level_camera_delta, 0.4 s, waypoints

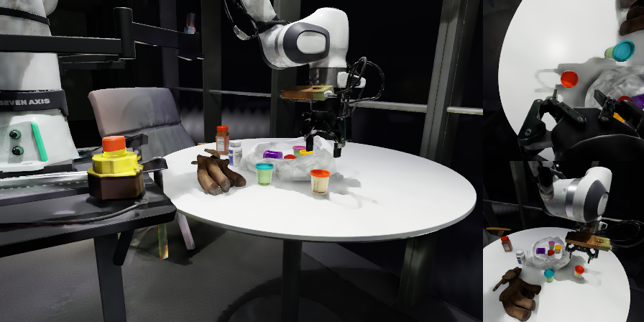R 212 198 808, 0 100 -2, -58 2 81, 84. Camera 296, 0 26 97, 100 0 0

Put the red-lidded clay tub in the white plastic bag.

R491509478503499500499
